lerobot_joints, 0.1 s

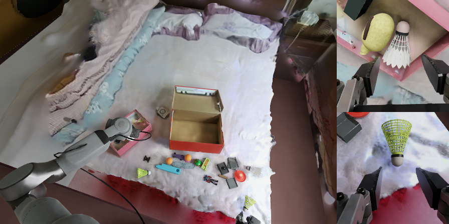R joints -112 84 31 127 23 -31 24, 269 -283 92, 61 -21 -76, -32 -95 0, 46. L joints 33 -27 15 -100 45 40 78, 455 463 161, 23 40 -89, -95 -9 -29, 53. Camera 105 58 1078, 53 16 -83, 29 -96 0
{"right_j1.pos": -111.8, "right_j2.pos": 84.4, "right_j3.pos": 31.3, "right_j4.pos": 126.6, "right_j5.pos": 23.1, "right_j6.pos": -30.7, "right_j7.pos": 23.5, "right_grip.pos": 46, "left_j1.pos": 33.0, "left_j2.pos": -27.4, "left_j3.pos": 15.0, "left_j4.pos": -100.0, "left_j5.pos": 44.5, "left_j6.pos": 40.2, "left_j7.pos": 77.7, "left_grip.pos": 53}

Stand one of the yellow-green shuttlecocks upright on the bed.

{"right_j1.pos": -109.9, "right_j2.pos": 84.0, "right_j3.pos": 31.4, "right_j4.pos": 124.3, "right_j5.pos": 23.4, "right_j6.pos": -30.4, "right_j7.pos": 23.3, "right_grip.pos": 45, "left_j1.pos": 33.0, "left_j2.pos": -27.4, "left_j3.pos": 15.0, "left_j4.pos": -99.9, "left_j5.pos": 44.5, "left_j6.pos": 40.2, "left_j7.pos": 77.7, "left_grip.pos": 53}
